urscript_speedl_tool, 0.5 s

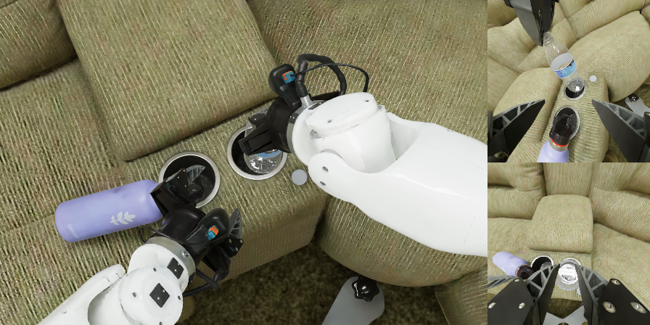R 37 814 355, -33 79 51, 87 4 50, 27. L -42 881 257, 36 60 71, 60 44 -67, 80. Camera 1039, 0 94 33, 100 0 0

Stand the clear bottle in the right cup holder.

speedl(in_tool([-0.006, 0.020, 0.101, -0.19, -0.25, 0.13]), a=5) # right
rq_move(255) # right
speedl(in_tool([-0.109, -0.019, -0.037, -0.22, -0.56, 0.29]), a=5) # left
rq_move(0) # left
